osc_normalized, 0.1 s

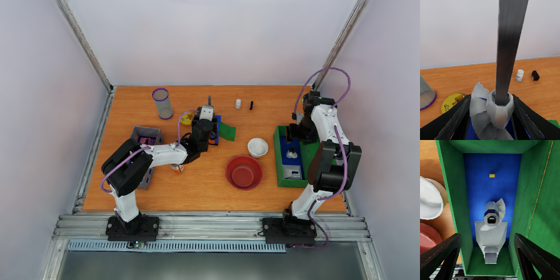R 319 -356 135, 2 2 -100, -6 -100 -2, 63. L 423 14 184, 96 -14 -25, -15 -99 -2, 46. Camera -160 -12 966, 51 2 -86, 1 -100 -1

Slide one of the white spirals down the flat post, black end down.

[0.000, 0.000, 0.000, 0.000, 0.000, 0.000, -0.35, 0.003, -0.001, -0.001, 0.000, 0.000, 0.000, 0.07]
